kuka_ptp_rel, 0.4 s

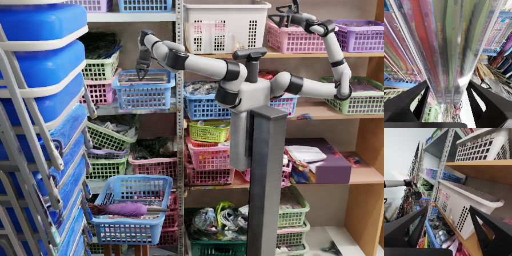R joints -152 128 -54 -132 119 53 -16, 103 -193 915, 88 43 20, 36 -88 31, 89. L joints -105 69 -74 -87 5 -23 -89, 471 316 613, 20 11 -97, -83 55 -10, 70. Torso joints 706. Base. Camera -1288 1222 1061, 77 -53 -34, -57 -82 0

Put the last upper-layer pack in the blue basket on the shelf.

L: PTP_REL {A1 0.47, A2 -10.07, A3 -1.10, A4 9.12, A5 -0.57, A6 1.57, A7 -0.13}
L: GRIP(54.8)
SET_base({forward 0.0, left 0.0, turn_left -0.02})
